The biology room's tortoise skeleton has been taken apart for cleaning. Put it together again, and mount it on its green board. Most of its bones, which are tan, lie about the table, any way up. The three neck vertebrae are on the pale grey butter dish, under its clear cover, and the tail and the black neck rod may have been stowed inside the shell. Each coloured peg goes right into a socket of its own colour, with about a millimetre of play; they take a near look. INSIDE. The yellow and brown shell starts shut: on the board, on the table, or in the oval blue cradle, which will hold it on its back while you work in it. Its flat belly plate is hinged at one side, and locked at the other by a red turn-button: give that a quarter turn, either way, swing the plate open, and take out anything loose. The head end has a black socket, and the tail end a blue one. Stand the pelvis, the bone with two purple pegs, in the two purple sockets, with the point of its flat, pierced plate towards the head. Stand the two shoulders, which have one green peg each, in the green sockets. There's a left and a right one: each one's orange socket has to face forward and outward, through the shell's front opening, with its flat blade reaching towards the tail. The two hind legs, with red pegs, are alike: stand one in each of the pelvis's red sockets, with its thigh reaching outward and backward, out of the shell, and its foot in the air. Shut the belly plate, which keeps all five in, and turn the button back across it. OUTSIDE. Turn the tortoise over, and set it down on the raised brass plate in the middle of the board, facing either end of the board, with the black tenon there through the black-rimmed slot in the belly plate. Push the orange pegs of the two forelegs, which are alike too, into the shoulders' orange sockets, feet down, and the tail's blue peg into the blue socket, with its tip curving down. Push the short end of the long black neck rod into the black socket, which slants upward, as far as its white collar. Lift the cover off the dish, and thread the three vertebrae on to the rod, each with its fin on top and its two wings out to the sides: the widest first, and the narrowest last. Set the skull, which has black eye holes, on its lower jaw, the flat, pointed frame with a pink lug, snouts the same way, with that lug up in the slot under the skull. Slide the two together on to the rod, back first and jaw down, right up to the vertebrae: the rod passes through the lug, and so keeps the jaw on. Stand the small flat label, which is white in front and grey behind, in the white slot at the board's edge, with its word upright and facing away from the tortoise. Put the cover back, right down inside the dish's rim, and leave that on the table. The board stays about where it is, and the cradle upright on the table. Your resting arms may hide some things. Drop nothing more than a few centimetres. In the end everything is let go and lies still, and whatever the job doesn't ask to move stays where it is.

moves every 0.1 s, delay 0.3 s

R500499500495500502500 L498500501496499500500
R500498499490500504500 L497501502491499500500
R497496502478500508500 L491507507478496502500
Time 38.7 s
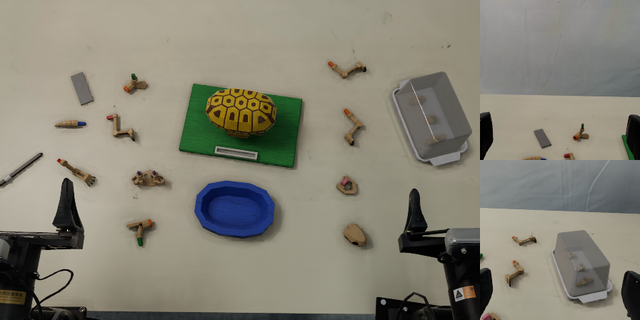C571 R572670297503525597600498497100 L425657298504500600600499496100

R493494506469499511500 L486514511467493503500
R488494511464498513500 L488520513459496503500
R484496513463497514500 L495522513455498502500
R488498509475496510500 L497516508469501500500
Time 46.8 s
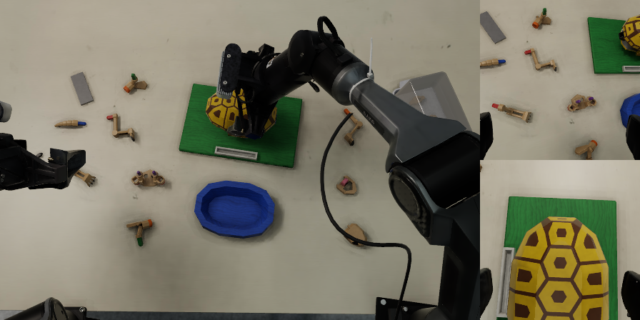C571 R494695343450587507515501599100 L428665311534579551594476475100

R500503502501501500476
R501502502501501500476
R501502501501501499487
R501502500500501499492
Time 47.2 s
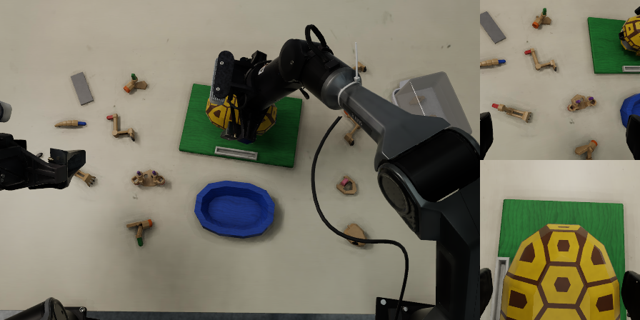C571 R491700343450586507515501599095 L429665311534579551594476475100

R501502499500501499492
R502502499500500499492
R502502500
R501502500
R501502500
R501502499
R501502499
hold
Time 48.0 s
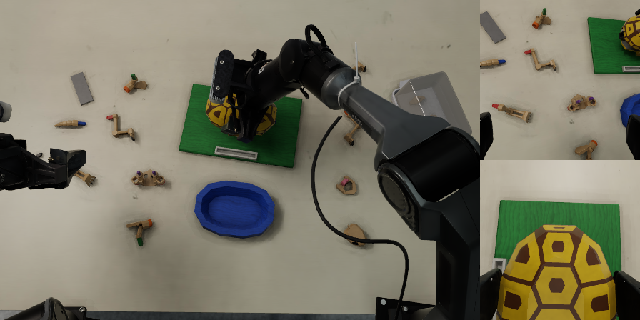C571 R491700344450586508516500599084 L429665311534579551594476475100

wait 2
R501493500
R501485499
R505477499497505502490
R509470501494509504490
R516471501489517507490 L498503506500501503500
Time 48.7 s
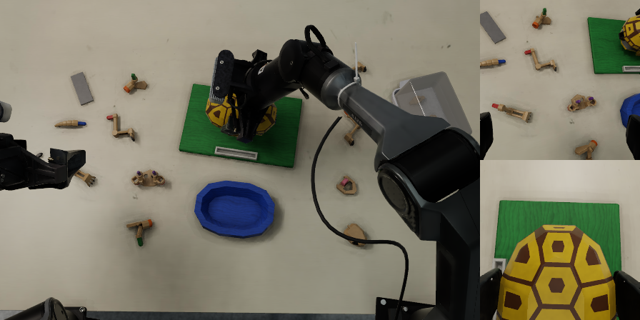C571 R491700344450586509517500599084 L429665311534579551594476475100

R523474501484522509490 L496507511501501506500
R526480504483526511490 L493515527504505515500
R524483505482527512490 L489521542508508523500
R521481505483528513490 L496521559515513530500
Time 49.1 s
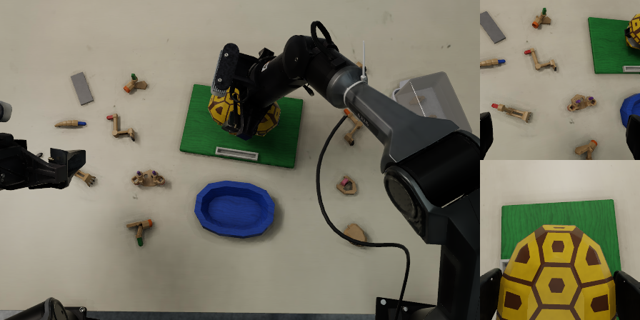C571 R494697343450586508527507596084 L429666311534579551594477474100

R519478505484528514490 L505519569520518534500
R519477505484528514490 L524511570525522532500
R519477506484528514490 L538504567528524528500
R519477506484527515490 L553498556527522518500
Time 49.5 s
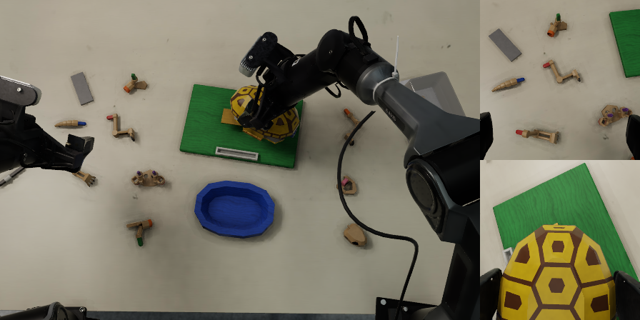C571 R502697343446584506550526583084 L428673321524582551594494466100

R519477506485527515490 L561494548526519510500
R518477505485527515490 L569491537524515506500
R511479505490519512490 L547491523518509502500
R503480505496510508490 L523492513511505499500
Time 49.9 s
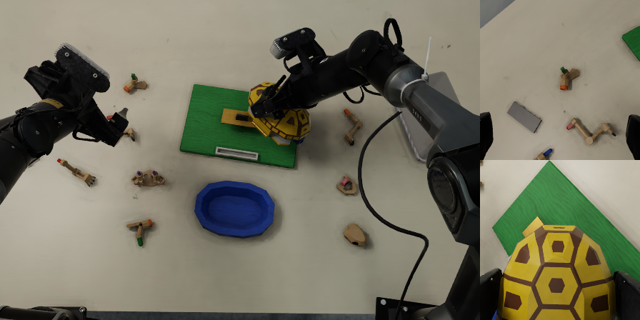C571 R510694344439579509570548553084 L441678343517572567576535444100

R506480505495512509490 L531492513513508497500
R512478504491518512490 L552492512517515498500
R518477505487524515490 L574490509522521499500
R520476507486527516490 L583488499523525500500
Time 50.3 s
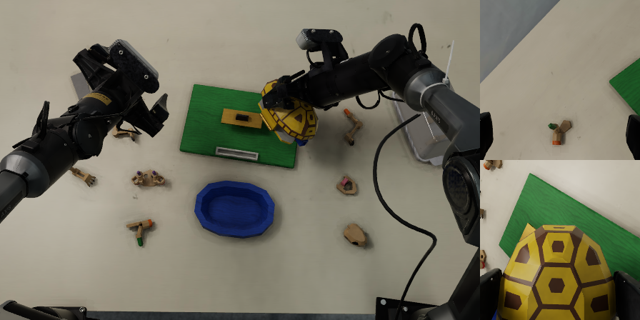C571 R515693345436576513575558531084 L456678350522562576568546443100

R519476507485527517490 L582487493523525500500
R519475507486527518490 L580486484522525498500
R520475506486526518490 L580486478522526498500
R520475506487526518490 L577486469520526496500
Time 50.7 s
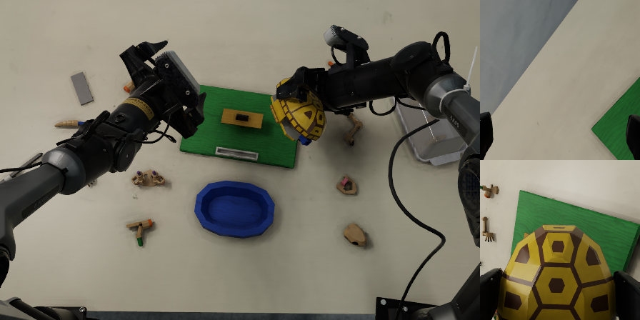C571 R521692345432571518573569502084 L476679351538548579555557439100

R521475507487526518490 L575486463519526495500
R521476507487526519490 L570487458517525493500
R521476507488525519490 L565487455516524492500
R516477506491520517490 L558489469512519493500
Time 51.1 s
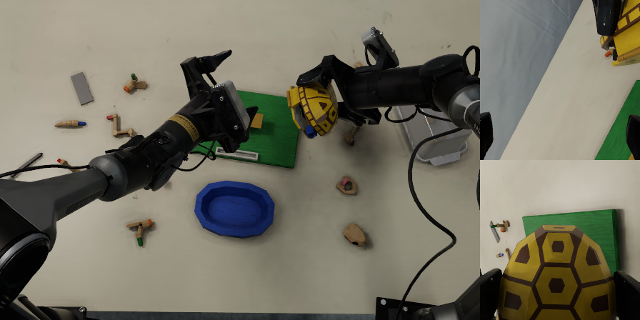C571 R528689346430566527558575468084 L500678344559533573538569438100

R511477506495515514490 L552491483509514494500
R505479505499508510490 L540492497506508495500
R501480504502504507490 L529493503504505496500
R498481504503502505490 L517493502503503497500
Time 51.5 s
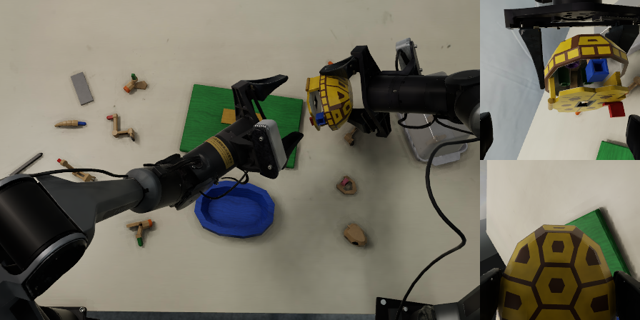C571 R536688347429561536535575444084 L520678334576521561527575440100

R498481504503501504490 L510493499502502498500
R498481505504500504490 L506494496501502498500
R498482505504500504490 L506494495501502498500
R498484505504500503490 L505495495
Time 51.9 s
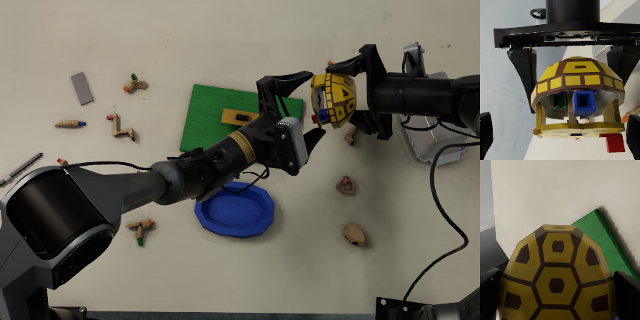C571 R537687347429559539530574440084 L527678335579517559527576441100

R499488505503500502490 L505495495
R500493504 L504495496
R500497502 L503495498
L502496499
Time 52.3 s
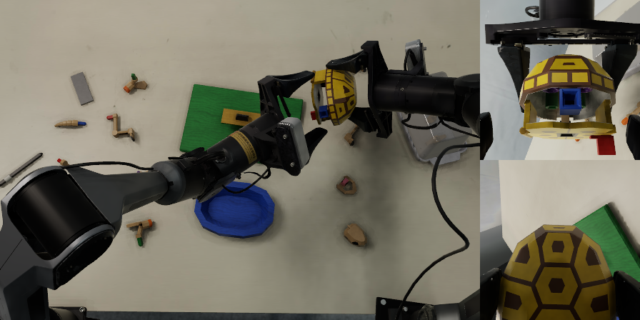C571 R536684347428556540527576441084 L528677335579517558527576441100

L501496500
L500497500
L500499500
hold
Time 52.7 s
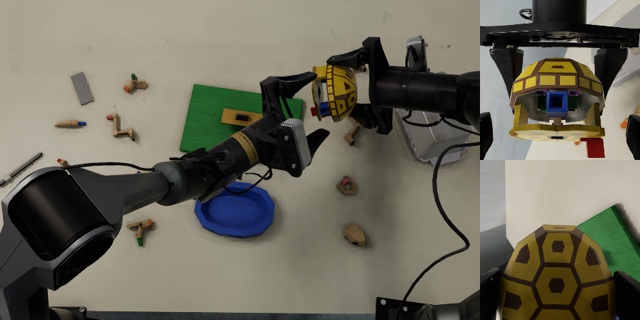C571 R536683348427555541526577442084 L529677334580516558527576441100

hold
hold
hold
L504500503
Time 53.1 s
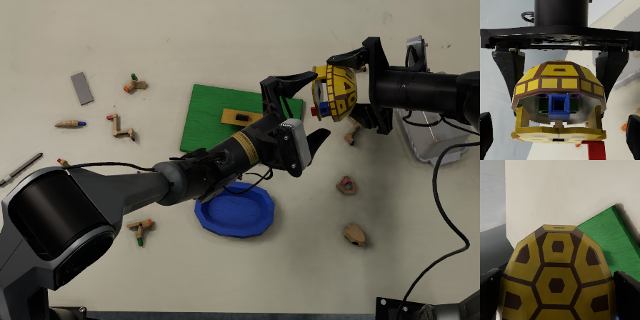C571 R536683348427555541526577442084 L529676334580515558527576442100

L509501506
L513501509
L516505511
L515507510
L513508509
L507507506
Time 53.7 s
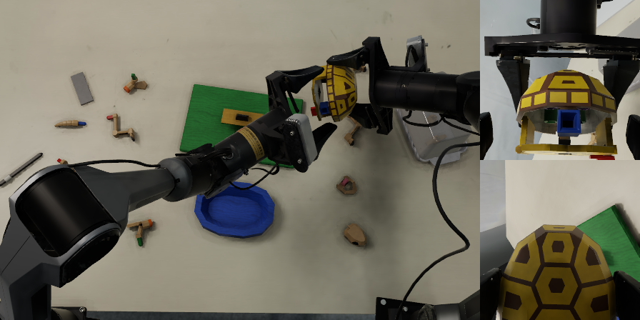C571 R536683348427555541526577442084 L532675337581513558529577443100

L503507503
L500507501499500502476
L500507500499500502476
L499505501499500502486
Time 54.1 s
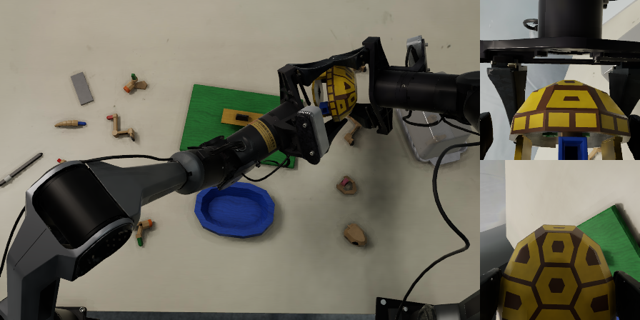C571 R536683348427555541526577442084 L536675339581513558529577443100

L498503502499499502492
L498503502499499501492
L499503502499499501492
L498503502
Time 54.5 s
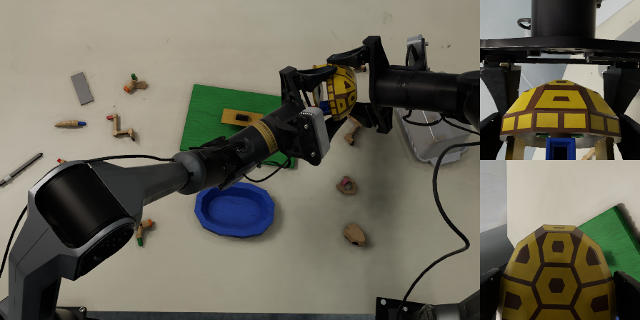C571 R536682348427555541526577442084 L537676339581514557528577442084

L499503501
L499503501
L499503501
L499503501
L499503500
L499502501
L499502500
L499502500
L499502500
L499502500
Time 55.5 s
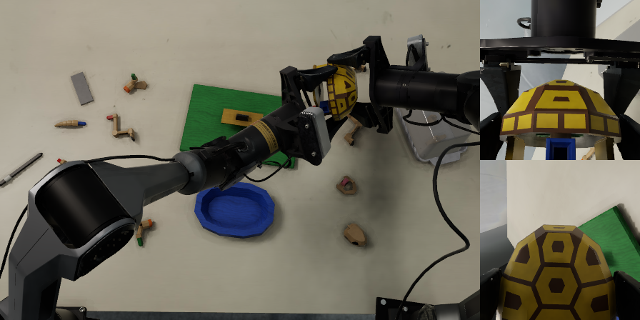C571 R536682348427555541526577442084 L537676339581514557528577442084

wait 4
R500500500500500500516
R500500500500500500516
R500500500500500500512
L502492500502501498490
L503490499503501497490
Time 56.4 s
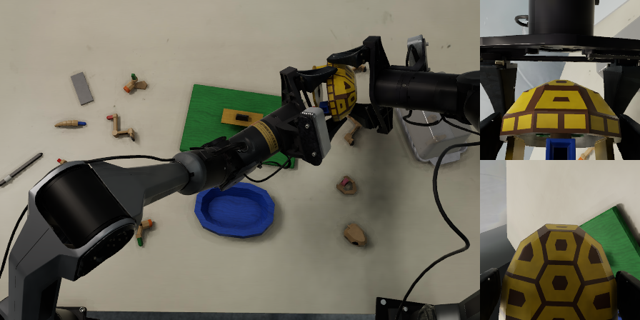C571 R536682348427555541526577442093 L536678339580516557527576441084

L503490499503501497490
R504496498 L503490499502501497490
R508493496 L502491500502501497490
R517488491 L502492500502501498490
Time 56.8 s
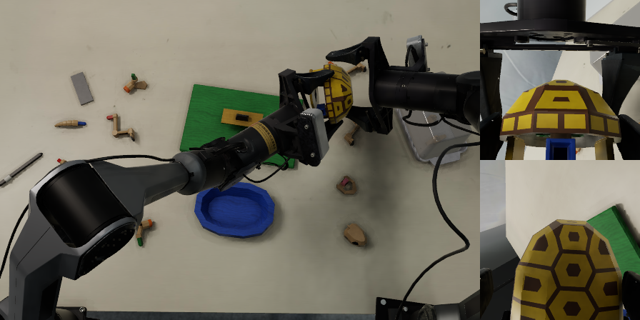C571 R536683348427555541527577442099 L536680339580519557525576440084

R524485487 L502493500
R522487487 L501495500
R517491489 L501496500
R509497493 L501496500
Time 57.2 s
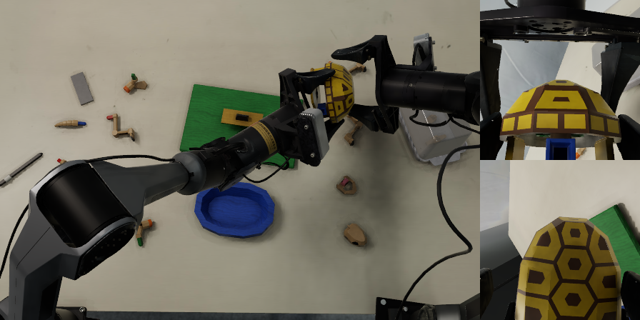C571 R539679347427555541527578444099 L536679339580517557526576441084

R505501495 L501496501
R503503497 L500497501
R503503498 L500498500
R503502499
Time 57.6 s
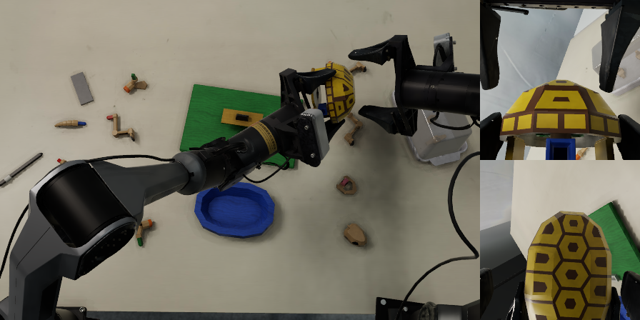C571 R544675344427554541527578444099 L536678339581516557526577441084

R503502499
R502502499
hold
hold
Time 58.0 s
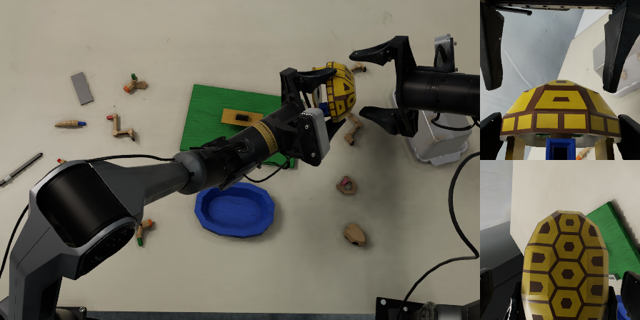C571 R544676344427555541527578443099 L536678339581516557526577441084

hold
hold
hold
hold
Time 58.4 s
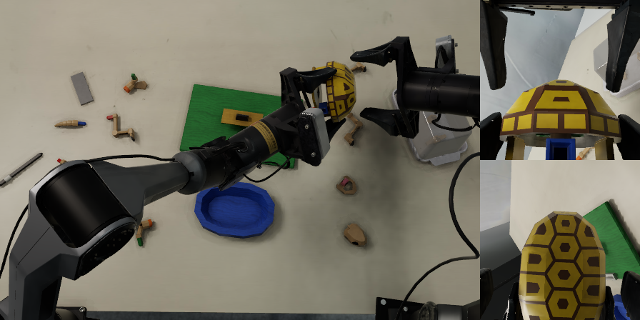C571 R544676344427555541526578443099 L536678339581516557526577441084

L496500502494498499490
L492500504489496497490
L485500506481492495490
L480503508475490494490
L476506508470488493490
L474507508469487492490
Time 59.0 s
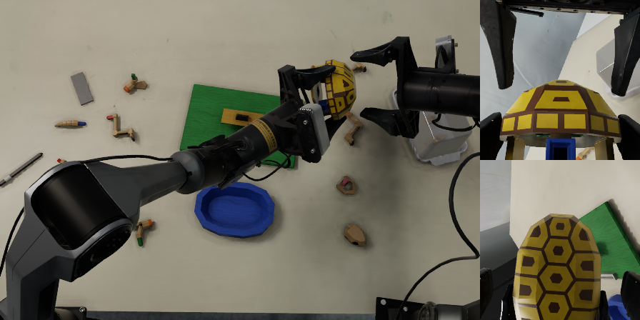C571 R544676344427555541526578442099 L536676339581516557529574439084

L473508506469486492490
L473508504470485492490
R497504495501497497500 L473508502470485491490
R494508491501494493500 L473508501470484491490
